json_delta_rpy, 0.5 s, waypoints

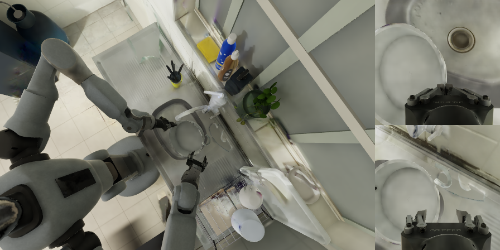R 532 -183 180, 47 25 -85, 54 -84 5, 60. L 504 31 84, 56 -32 -76, -4 91 -41, 2. Camera 509 -86 1042, 6 8 -99, 85 -53 1

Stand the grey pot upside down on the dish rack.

{"right": {"position": {"x": -5.7, "y": 11.9, "z": -8.6}, "rotation": {"roll": -1.0, "pitch": 2.2, "yaw": 1.3}}, "left": {"position": {"x": -0.3, "y": -0.7, "z": -0.1}, "rotation": {"roll": 0.0, "pitch": 0.0, "yaw": -0.1}, "grip": 0.00}}
